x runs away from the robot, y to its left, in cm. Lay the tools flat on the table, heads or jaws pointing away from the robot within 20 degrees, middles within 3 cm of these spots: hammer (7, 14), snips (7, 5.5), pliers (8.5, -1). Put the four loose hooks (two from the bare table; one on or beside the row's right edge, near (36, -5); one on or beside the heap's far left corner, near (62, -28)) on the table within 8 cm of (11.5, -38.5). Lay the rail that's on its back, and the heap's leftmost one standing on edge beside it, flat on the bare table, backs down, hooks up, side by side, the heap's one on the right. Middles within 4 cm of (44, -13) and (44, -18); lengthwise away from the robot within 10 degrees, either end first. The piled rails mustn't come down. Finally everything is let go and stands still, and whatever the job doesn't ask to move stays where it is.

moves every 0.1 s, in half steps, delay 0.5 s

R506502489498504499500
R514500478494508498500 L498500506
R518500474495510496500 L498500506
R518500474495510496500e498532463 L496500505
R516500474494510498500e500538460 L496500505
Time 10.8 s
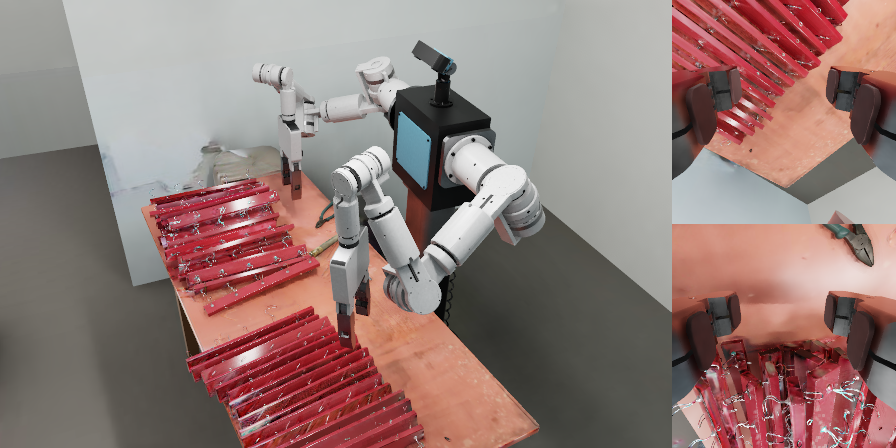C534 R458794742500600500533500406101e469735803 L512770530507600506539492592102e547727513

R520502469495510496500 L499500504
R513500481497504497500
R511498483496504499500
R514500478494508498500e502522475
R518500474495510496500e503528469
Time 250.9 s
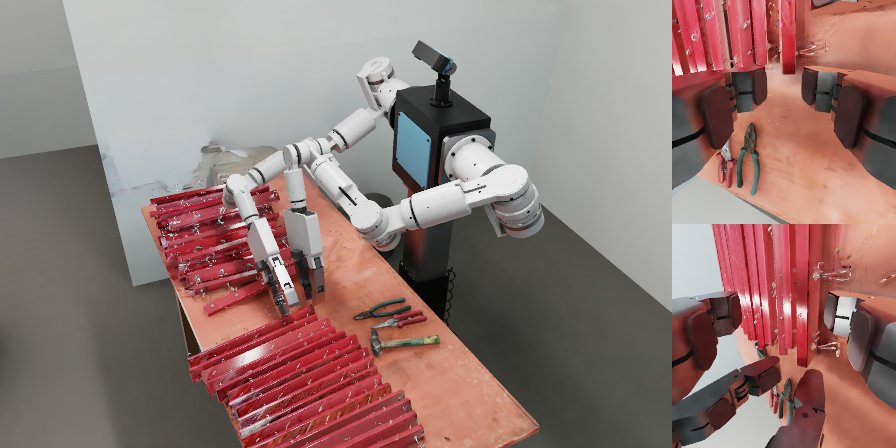C534 R464804584540555426477584550101e475745727 L482805597514592465454538580048e521718577

L503512503500500500510
L503512499498500499494
L501512498
L503512499500500500514
L503512499
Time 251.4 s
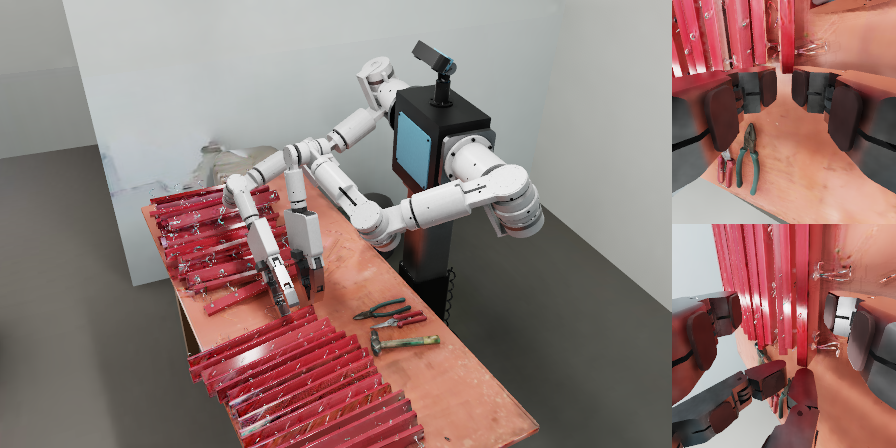C534 R464804584540555426477584550101e475745727 L483806598514593465454538580035e521718577

L501510496
L501508496
L501508496
L501508498500500500505
L503508499500500500495e505518508
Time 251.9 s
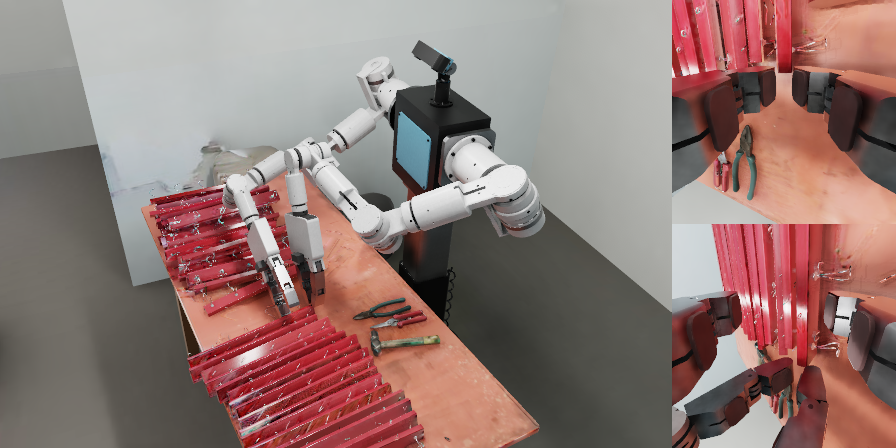C534 R464804584540555426477584550101e475745727 L483809598514592465454538580034e522721577

L503506499e505518508
L504506499501500498506
L503504499
L501504498
L501504498
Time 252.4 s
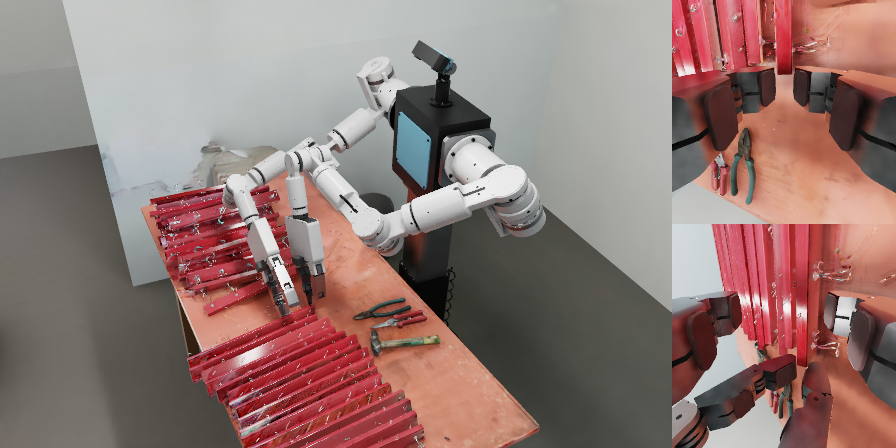C534 R464804584540555426477584550101e475745727 L483811596514592464453538580027e523723577

L500504500500500500505
L500504500e504514506
L501504498e504516506
L503506499
hold
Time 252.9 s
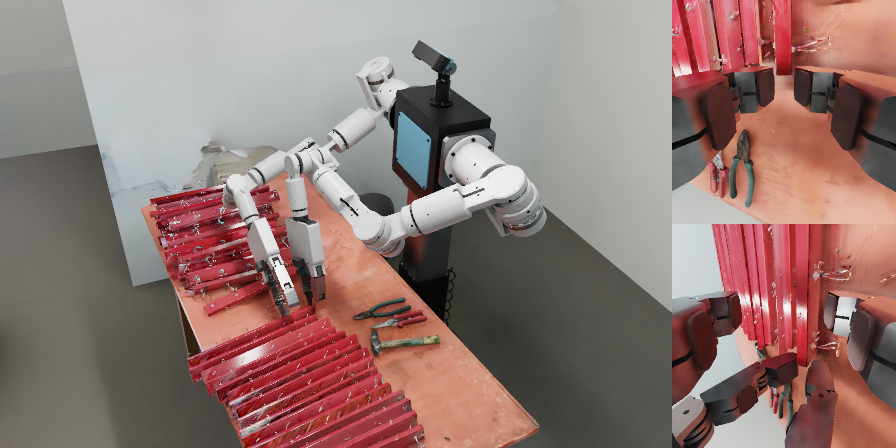C534 R464804584540555426477584550101e475745727 L483812596514592465454538580030e523726577

L498502499
L496500499
L496500499
L498500499500500500491
L498500499500500500493
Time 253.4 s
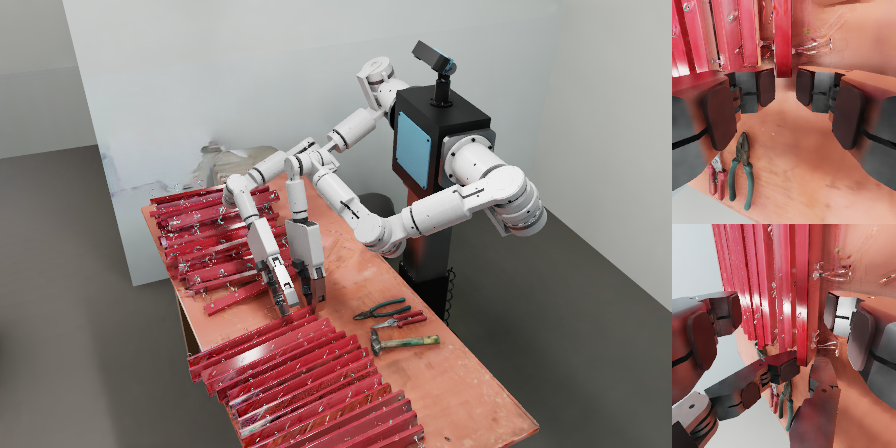C534 R464804584540555426477584550101e475745727 L483813596514592465453538580030e524728578

L500500500500500500496
L500500500500500500494
L500500500500500500505
hold
hold
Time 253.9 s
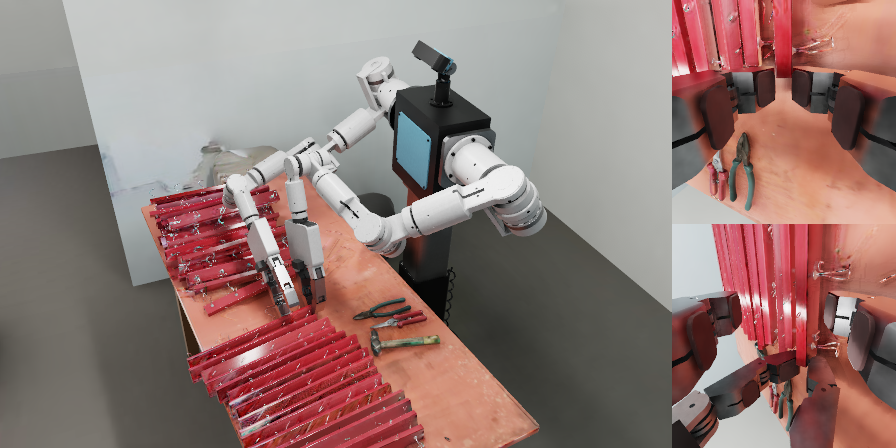C534 R464804584540555426477584550101e475745727 L483813596514592464454538580022e524728578

hold
hold
L500500500500500500507
hold
hold
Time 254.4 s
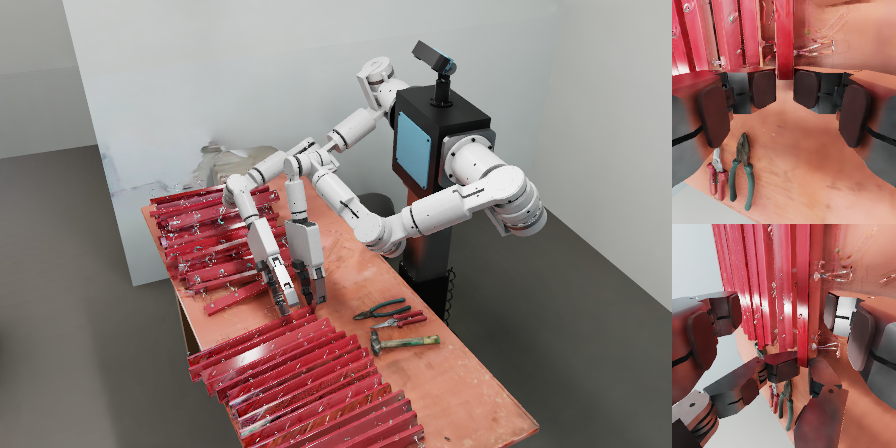C534 R464804584540555426477584550101e475745727 L483813595515592464454538580015e524728578

hold
hold
L500500500500500500505
hold
hold
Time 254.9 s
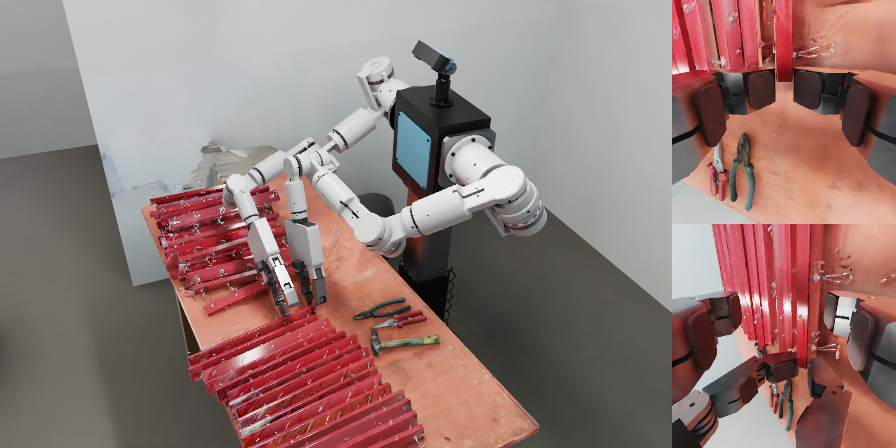C534 R464804584540555426477584550101e475745727 L483813595515592464454538580015e524728578

L500500500500500500507
hold
hold
hold
hold
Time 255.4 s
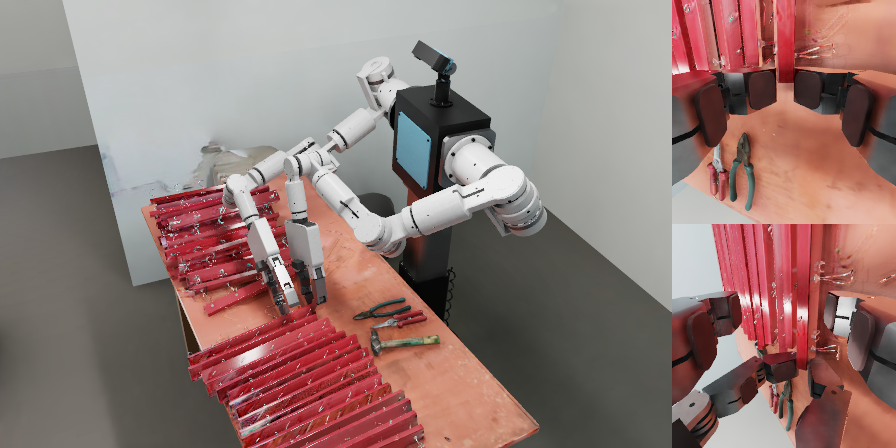C534 R464804584540555426477584550101e475745727 L483813595515592464454538580015e524728578

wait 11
L500498500500500500496
hold
L500496500501498498505
L500492500
L497488497501500498500
L498488499
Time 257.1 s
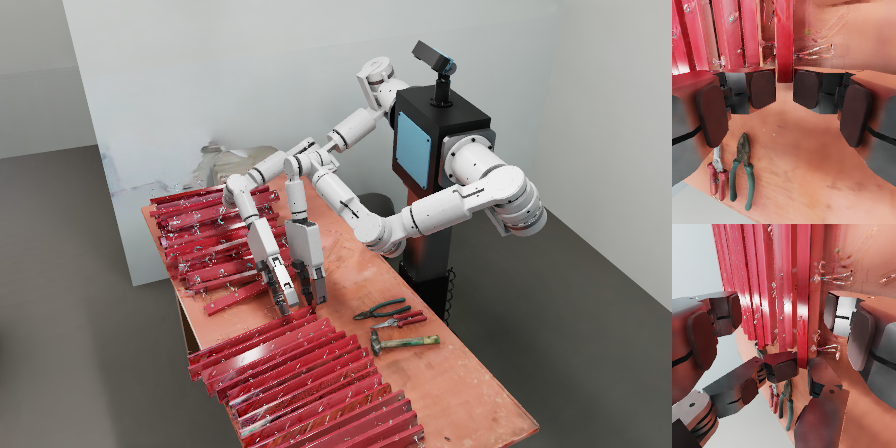C534 R464804584540555426477584550101e475745727 L483813595515592464454538580012e524727578

L498488499503500499500
L498488499
L499492497
hold
L500500500501500498505
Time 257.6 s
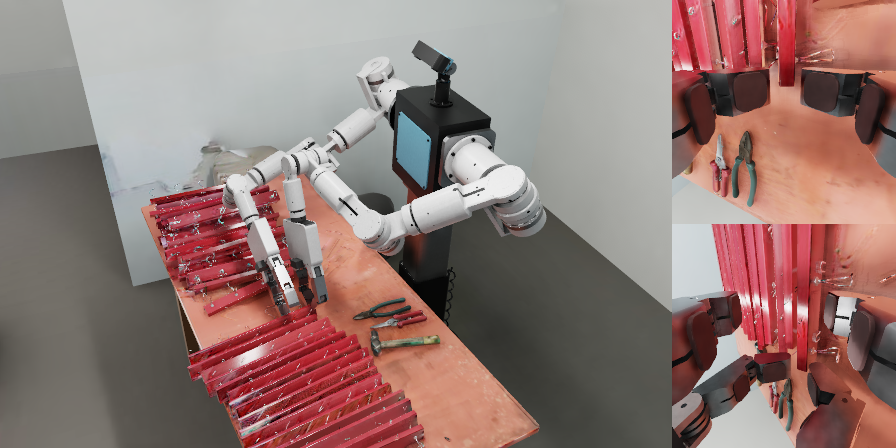C534 R464804584540555426477584550101e475745727 L483812595516592465454538580009e523725578

hold
L500500500500500500500
L500500500500500500505
hold
hold
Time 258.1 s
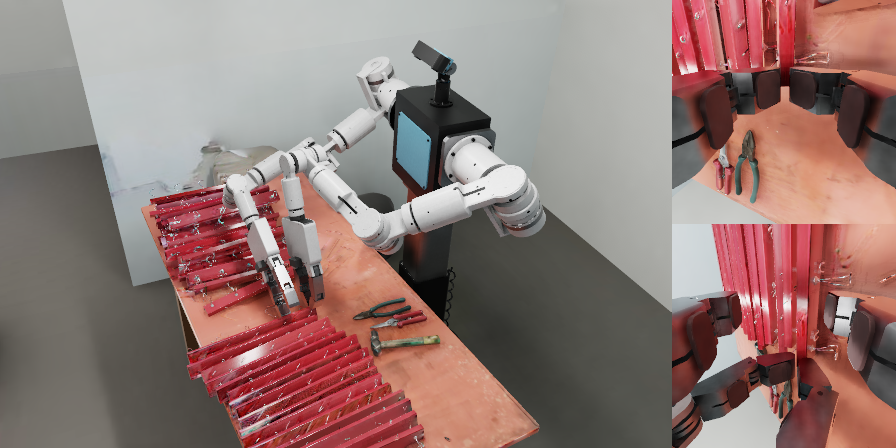C534 R464804584540555426477584550101e475745727 L482810595516593466454538581010e523723577

hold
hold
hold
hold
hold
L500500500500500500505
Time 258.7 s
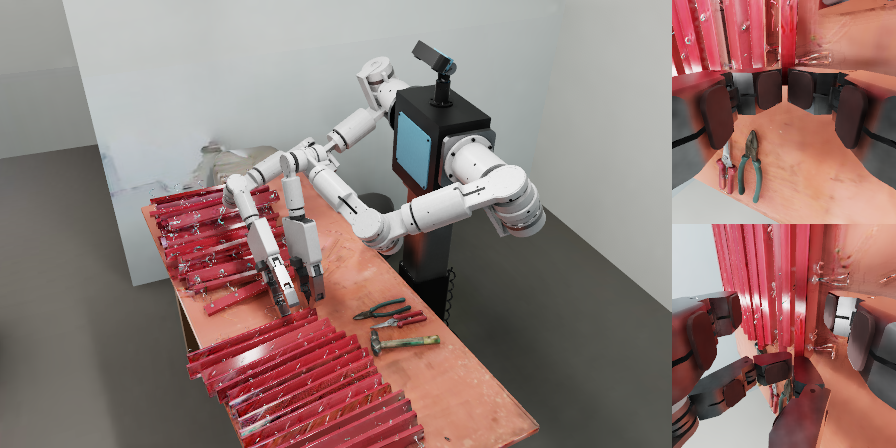C534 R464804584540555426477584550101e475745727 L483809594516592465455538581010e523723577

L500500500500500500505
hold
hold
hold
hold
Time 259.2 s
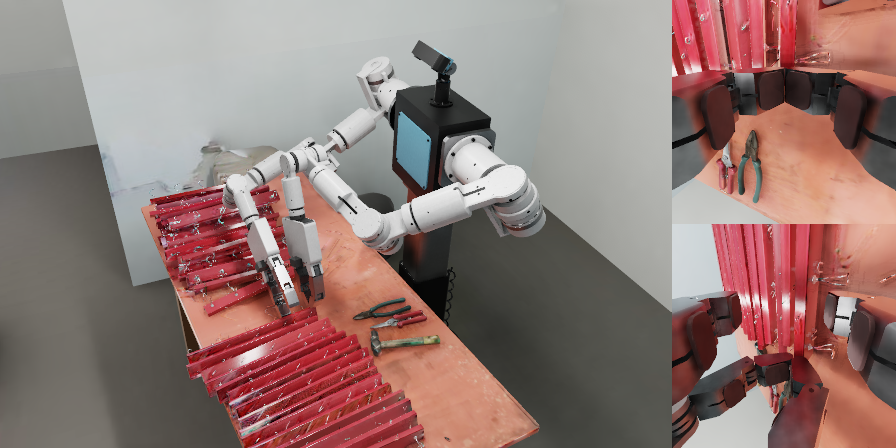C534 R464804584540555426477584550101e475745727 L483809594516592465455538581009e523723577

hold
L500500500500500500505
L500500500500500500505
hold
hold
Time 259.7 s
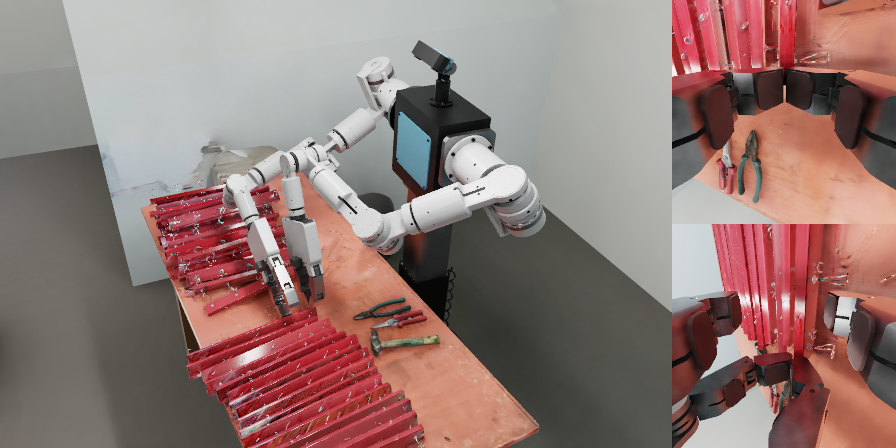C534 R464804584540555426477584550101e475745727 L483809594516592465455538581008e523723577

hold
hold
hold
hold
L500500500500500500505
L500500500500500500505
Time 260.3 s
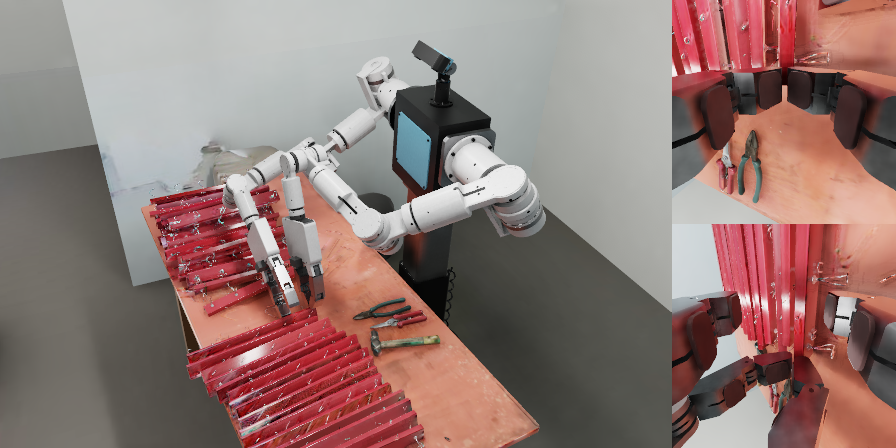C534 R464804584540555426477584550101e475745727 L483809594516592465455538581010e523723577

hold
hold
hold
hold
hold
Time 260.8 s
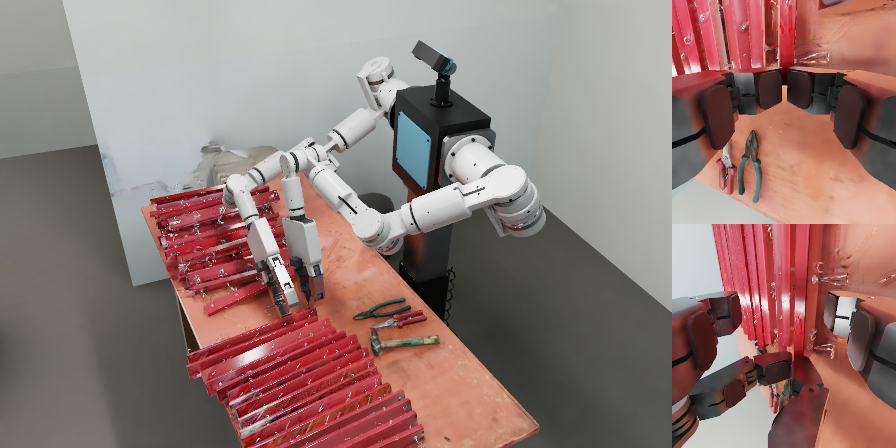C534 R464804584540555426477584550101e475745727 L483809594516592465455538581011e523723577

hold
hold
L500500500500500500505
L500500500500500500505
hold
hold
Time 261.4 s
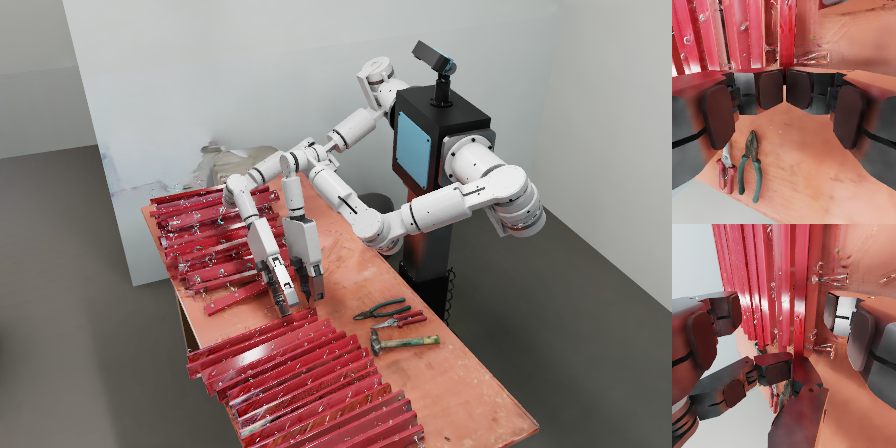C534 R464804584540555426477584550101e475745727 L483809594516592465455538581009e523723577

hold
hold
hold
L500500500500500500505
hold
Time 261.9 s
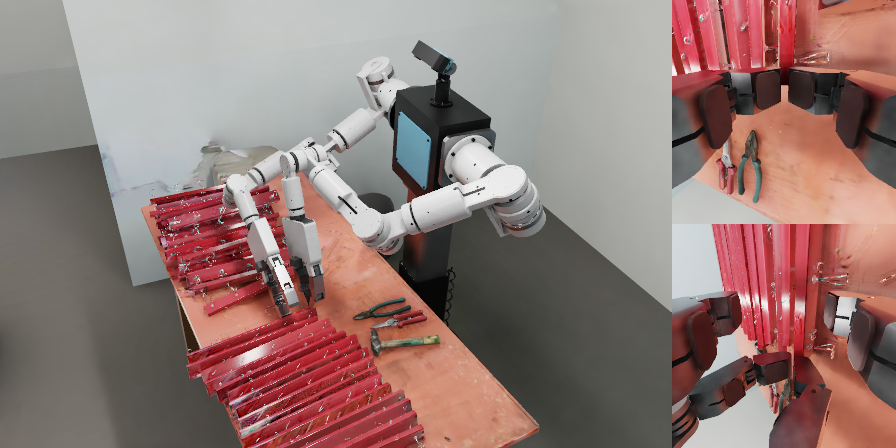C534 R464804584540555426477584550101e475745727 L483809594516592465455538581010e523723577

hold
hold
hold
hold
hold
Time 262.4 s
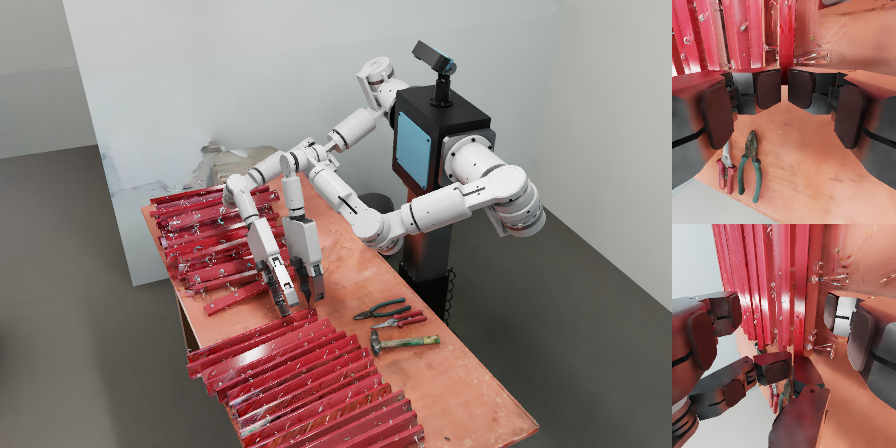C534 R464804584540555426477584550101e475745727 L483809594516592465455538581012e523723577

hold
L500500500500500500505
L500500500500500500505
hold
hold
hold
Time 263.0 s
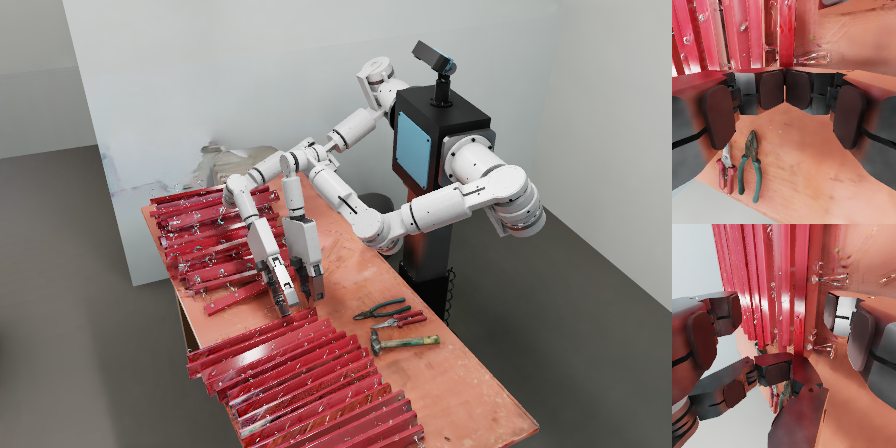C534 R464804584540555426477584550101e475745727 L483809594516592465455538581009e523723577

hold
hold
hold
hold
hold
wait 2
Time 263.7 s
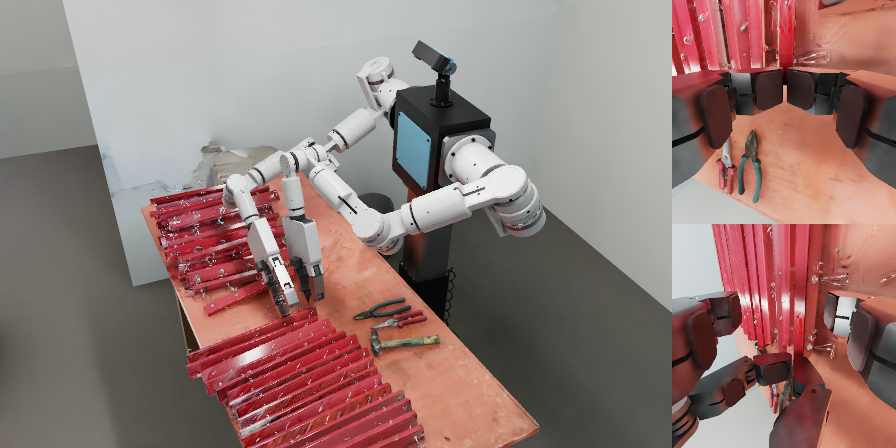C534 R464804584540555426477584550101e475745727 L483809594516592465455538581007e523723577

hold
L502496501
L502490501
L501488503503498503516
L499490504506496506518e509532488
L499496504505498504519e510532502
L502502507502500501514
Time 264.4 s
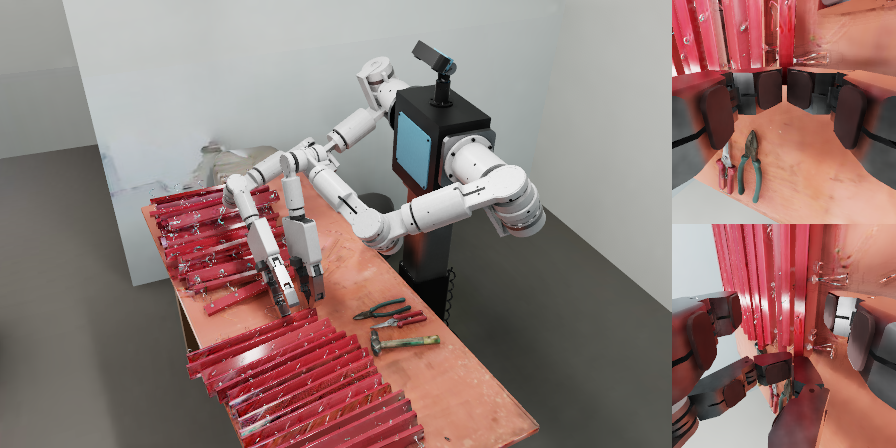C534 R464804584540555426477584550101e475745727 L483809594516592465455538581009e523724576

L501500504
hold
hold
L500502500500500500507
hold
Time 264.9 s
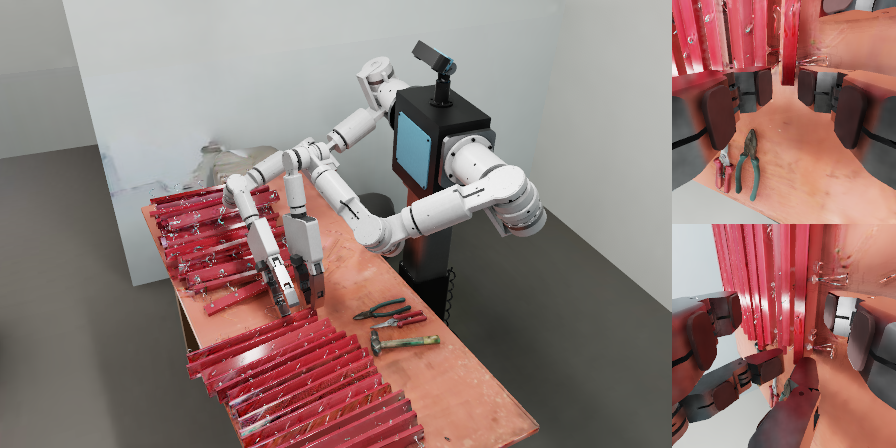C534 R464804584540555426477584550101e475745727 L482807594514594468452534581037e524727575

hold
L500498500500500500507
hold
hold
L500500500500500500508
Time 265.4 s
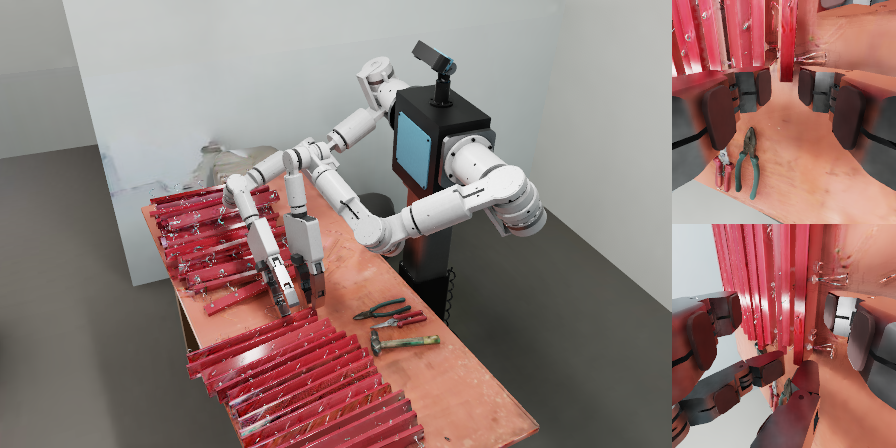C534 R464804584540555426477584550101e475745727 L483807595514594468452534581036e524727576

hold
hold
L500500500500500500507
hold
L500500500500500500505
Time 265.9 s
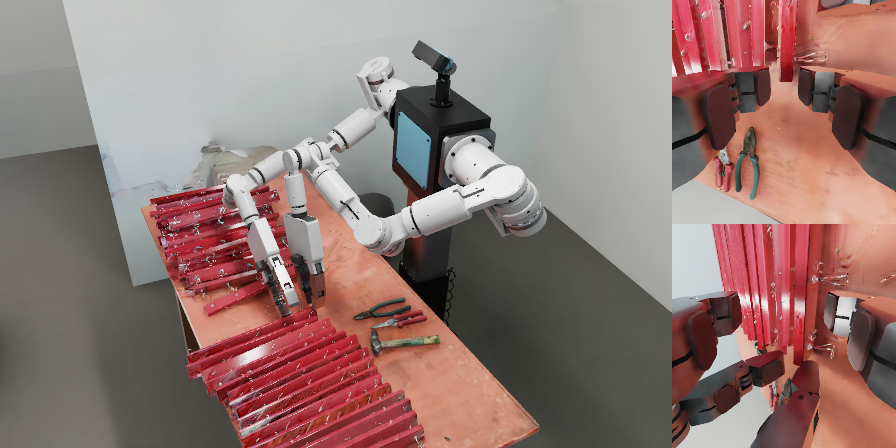C534 R464804584540555426477584550101e475745727 L483807595514594468452534581038e524727576

hold
hold
L500500500500500500507
hold
hold
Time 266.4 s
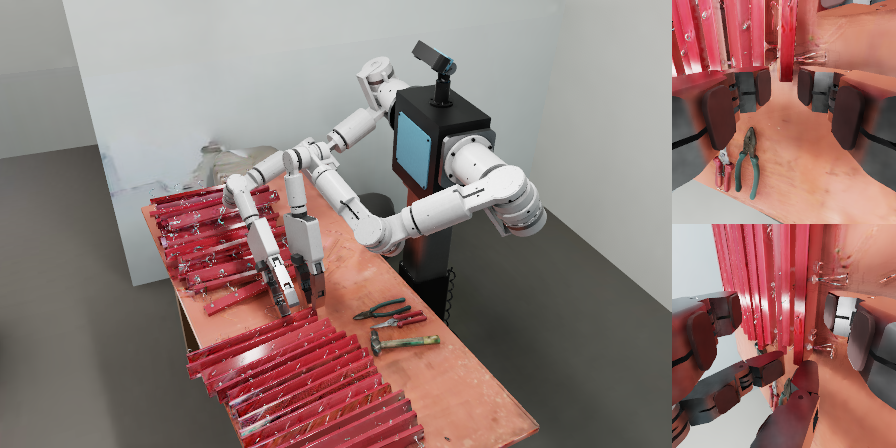C534 R464804584540555426477584550101e475745727 L483807595514594468452534581040e524727576

L500500500500500500508
hold
hold
L500500500500500500507
hold
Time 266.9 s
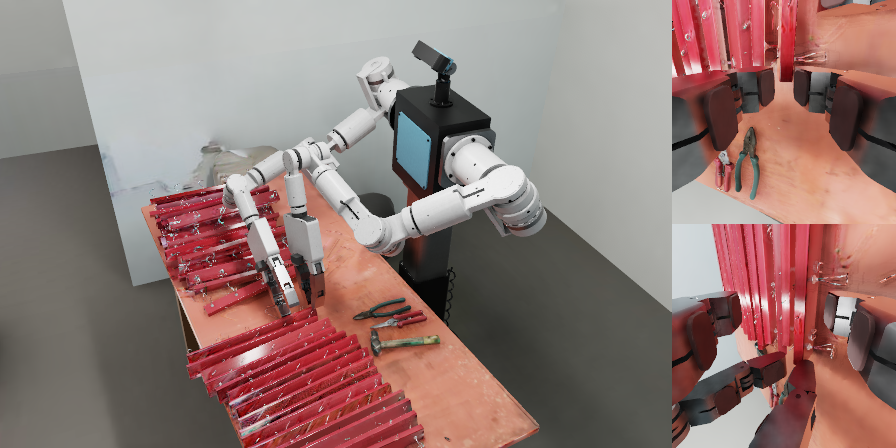C534 R464804584540555426477584550101e475745727 L483807595514594468452534581036e524727576

hold
hold
hold
L500500500500500500507
hold
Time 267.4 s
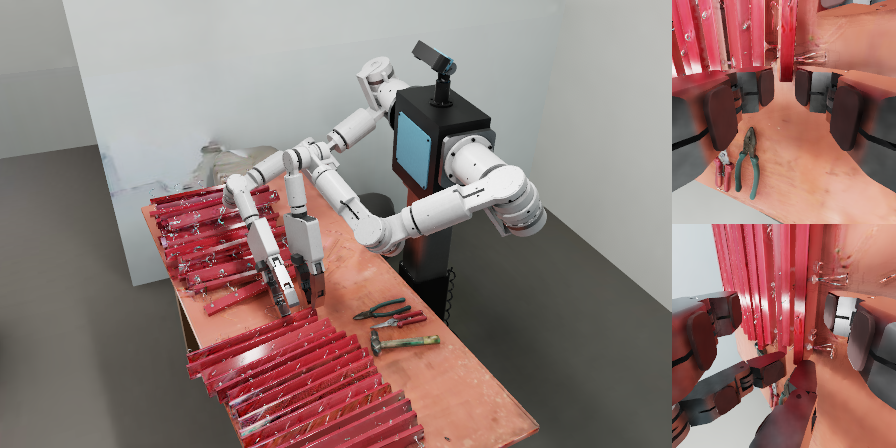C534 R464804584540555426477584550101e475745727 L483807595514594468452534581036e524727576

hold
L498500499500500500509
hold
hold
hold
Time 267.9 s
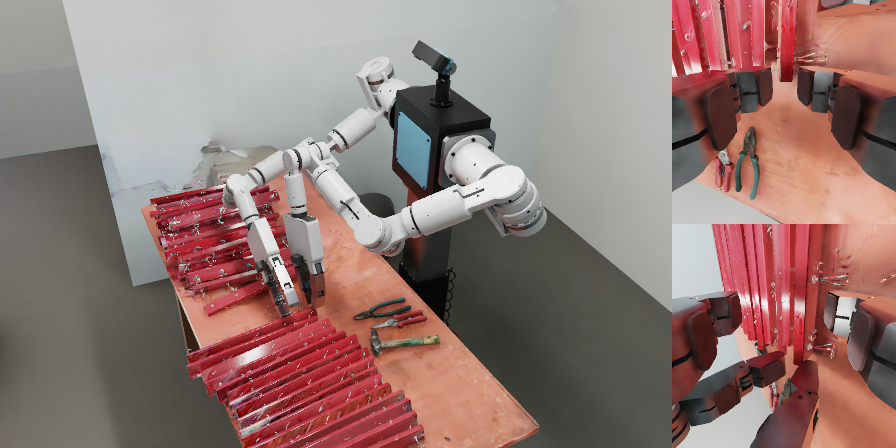C534 R464804584540555426477584550101e475745727 L483807595514594468452534581035e524727576

hold
L500500500500500500506
hold
hold
L500500500500500500508
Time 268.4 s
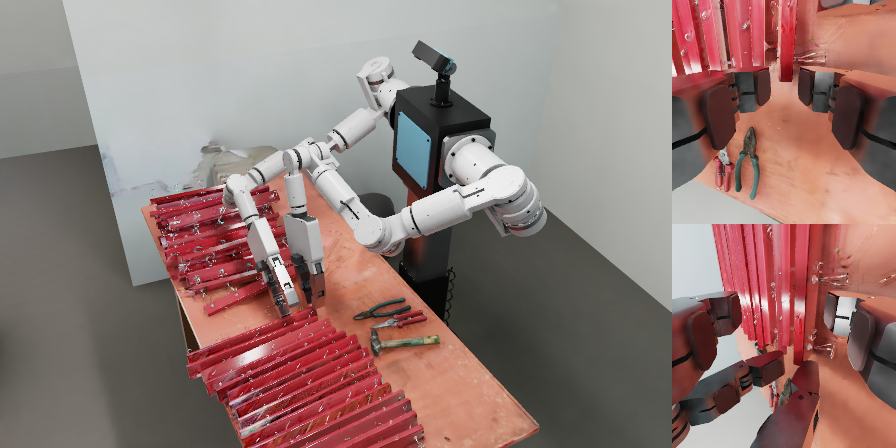C534 R464804584540555426477584550101e475745727 L483807595514594468452534581036e524727576

hold
hold
L500500500500500500507
hold
L500500500500500500505
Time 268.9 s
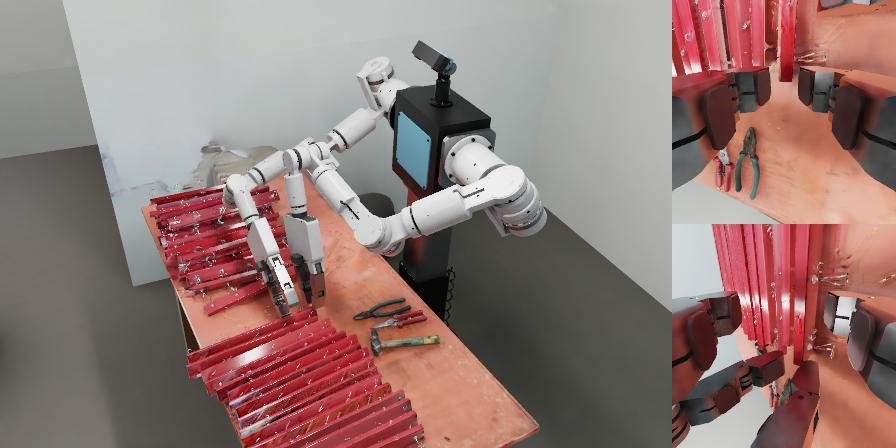C534 R464804584540555426477584550101e475745727 L483807595514594468452534581038e524727576

hold
hold
L500500500500500500508
hold
hold
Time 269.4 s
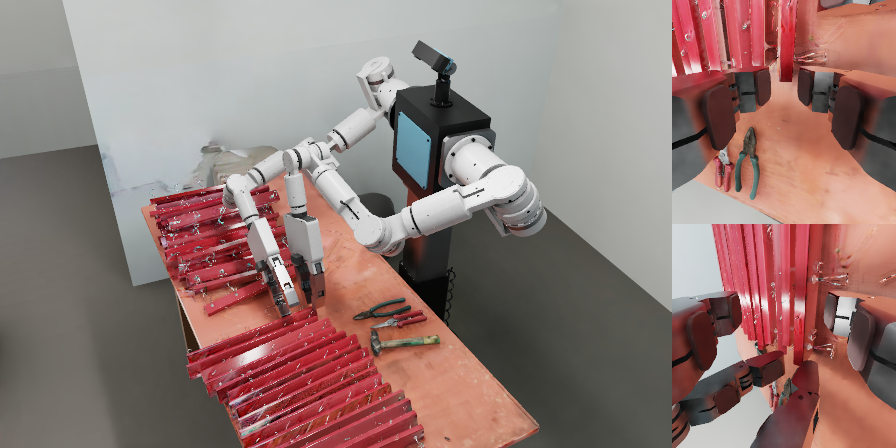C534 R464804584540555426477584550101e475745727 L483807595514594468452534581040e524727576

L500500500500500500506
hold
L500500500500500500505
hold
hold
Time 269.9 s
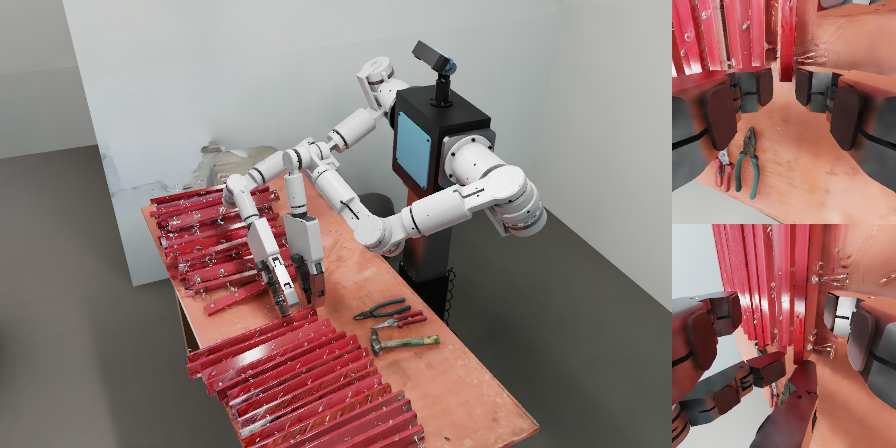C534 R464804584540555426477584550101e475745727 L483807595514594468452534581038e524727576

L500500500500500500508
hold
hold
L500500500500500500507
hold
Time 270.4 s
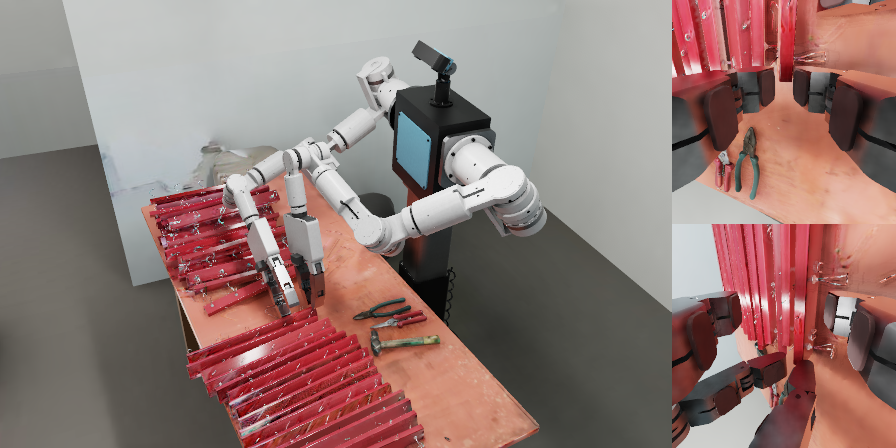C534 R464804584540555426477584550101e475745727 L483807595514594468452534581036e524727576

L500500500500500500505
hold
hold
L500500500500500500507
hold
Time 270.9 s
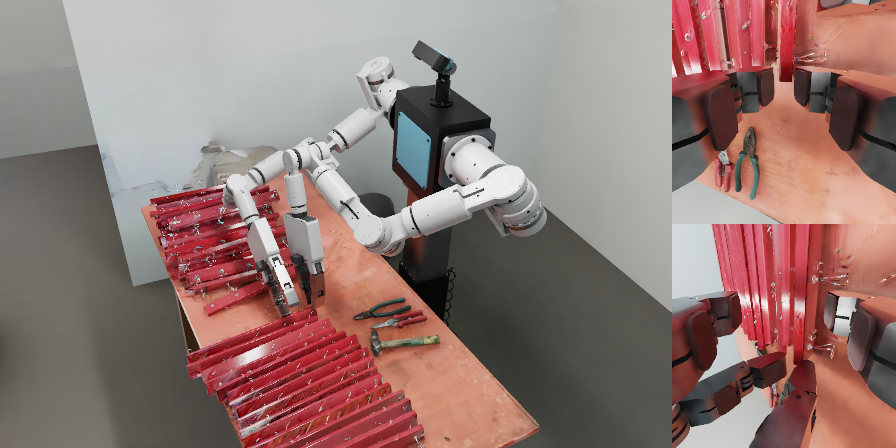C534 R464804584540555426477584550101e475745727 L483807595514594468452534581036e524727576

hold
L500500500500500500509
hold
hold
hold
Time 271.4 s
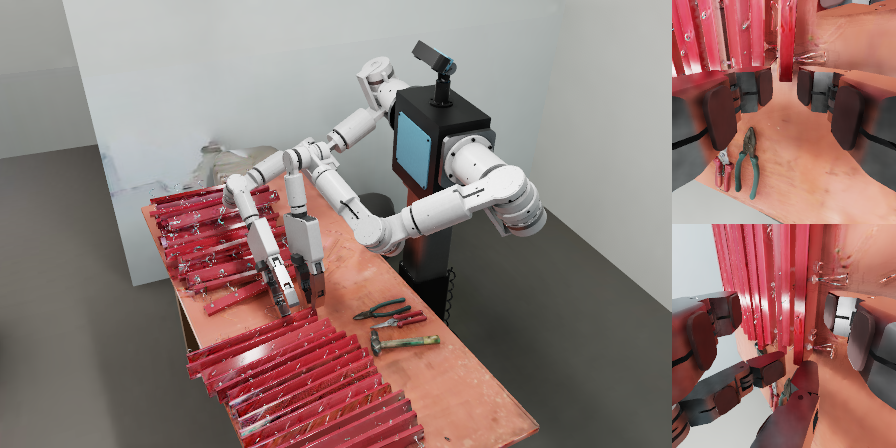C534 R464804584540555426477584550101e475745727 L483807595514594468452534581035e524727576

hold
L500500500500500500506
hold
hold
L500500500500500500509
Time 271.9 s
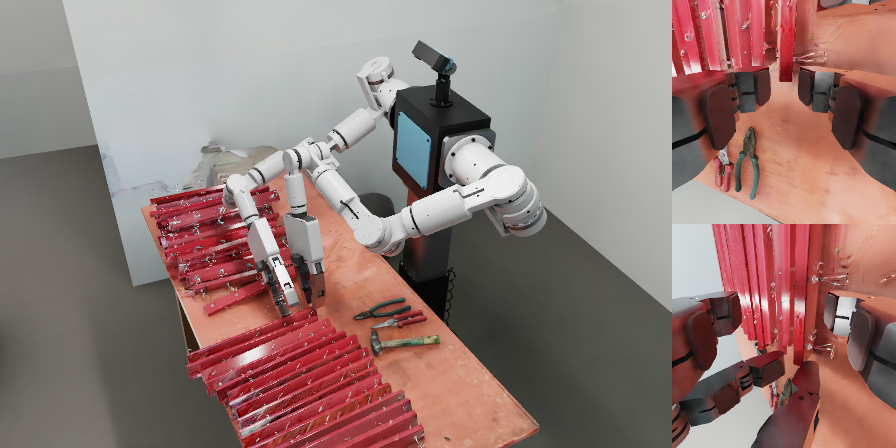C534 R464804584540555426477584550101e475745727 L483807595514594468452534581036e524727576

hold
hold
L500500500500500500506
hold
L500500500500500500506
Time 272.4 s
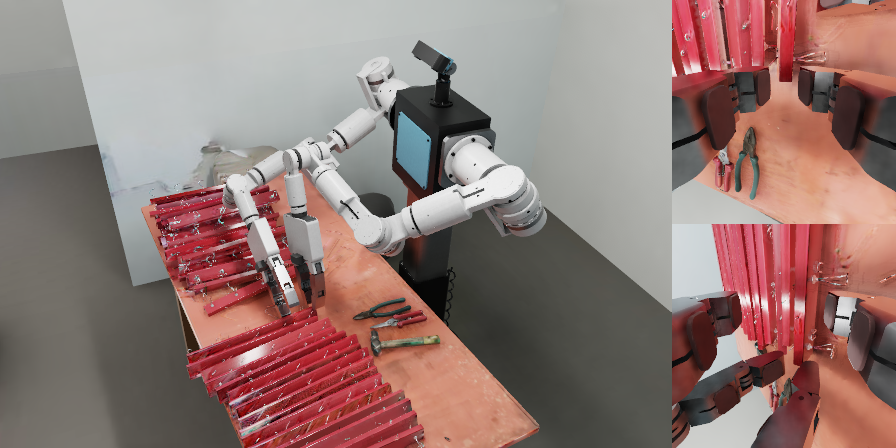C534 R464804584540555426477584550101e475745727 L483807595514594468452534581039e524727576

hold
hold
L500500500500500500508
hold
hold
